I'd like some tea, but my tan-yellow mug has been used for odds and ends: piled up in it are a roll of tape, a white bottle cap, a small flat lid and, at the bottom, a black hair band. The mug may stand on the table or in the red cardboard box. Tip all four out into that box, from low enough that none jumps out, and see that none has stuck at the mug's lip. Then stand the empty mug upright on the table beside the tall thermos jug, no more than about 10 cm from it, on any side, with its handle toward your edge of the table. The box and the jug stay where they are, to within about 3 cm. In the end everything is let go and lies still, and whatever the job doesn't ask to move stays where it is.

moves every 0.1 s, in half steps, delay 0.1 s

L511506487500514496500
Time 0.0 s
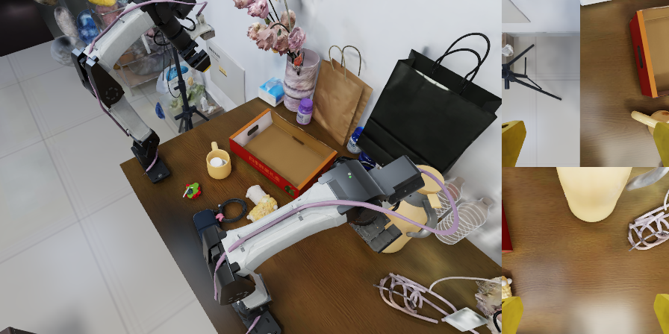C554 R561653326536589527556502417095 L457652469538589526558500418094

L521512475501528489500
L529522461501542485500
L533518447502552479500
L536516442504554475500
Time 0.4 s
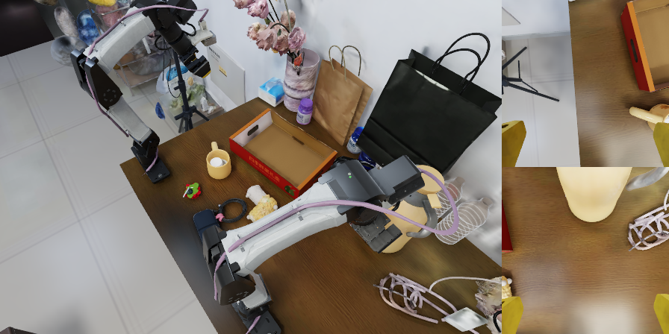C554 R561653326536589527556502417095 L458657466541589520549497413094

L537518440504556475500
L535522439502556474500
L534522441502554474500
L532524440502554474500
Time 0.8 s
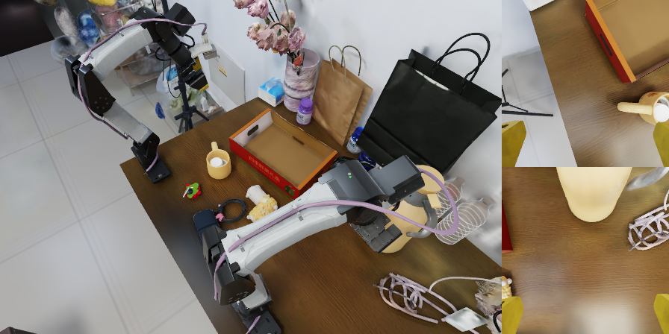C554 R561653326536589527556502417095 L460663458551585508527493404094

L531522437503554472500
L528522436503554472500
L526522435503554472500
L523524436501554471500
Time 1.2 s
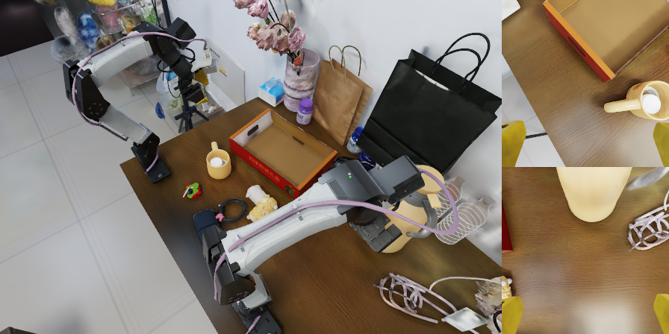C554 R561653326536589527556502417095 L463670450558581495503491400094

L521524435501554471500
L520526434500554469500
L519524431500554469500
L514524431501552467500
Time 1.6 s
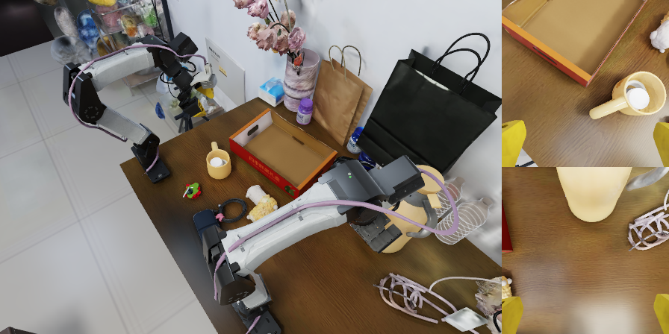C554 R561653326536589527556502417095 L464677441562576480479491403094

L512524430501552467500
L508526430499552466500
L508524430499550466500
L508510448498538472500
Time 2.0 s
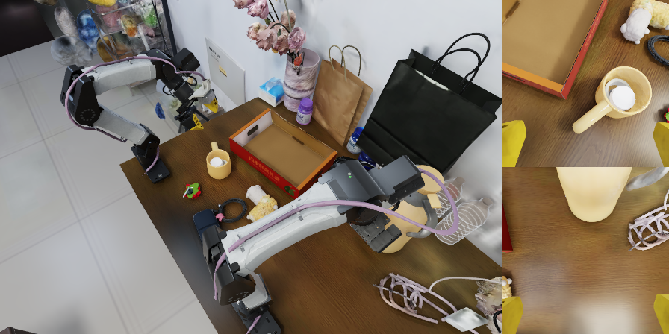C554 R561653326536589527556502417095 L464685432563569465457494410094

L506506452498534472500
L503502457497530474500
L499510453495530478500
L500504460495524482500
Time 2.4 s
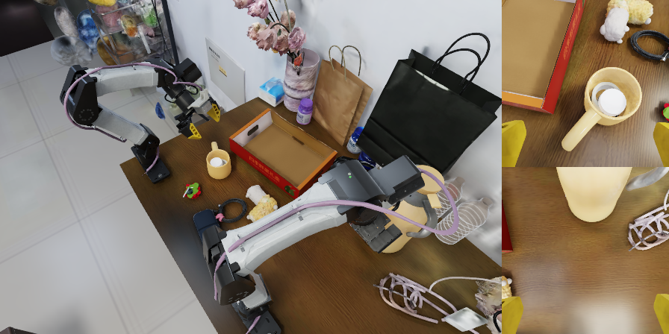C554 R561653326536589527556502417095 L464689427562565456444498417094

L499500466495520484500
L499498470493516487500
L496500471491514491500
L495502470490512493500
